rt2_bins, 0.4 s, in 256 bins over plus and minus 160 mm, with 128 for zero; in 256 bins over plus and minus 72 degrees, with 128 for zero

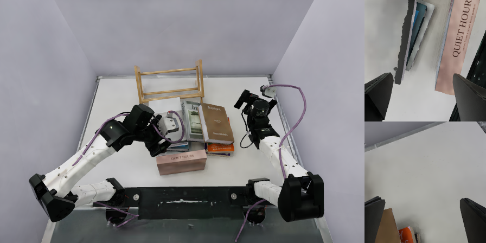R 379 -311 229, 95 -24 -22, -28 -94 -19, 86. L 177 89 231, 25 -63 -74, -94 -34 -3, 73. Camera -171 8 956, 52 0 -85, -1 -100 0

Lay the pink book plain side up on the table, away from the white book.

0 128 128 128 128 128 128 0 116 122 122 130 132 119 41
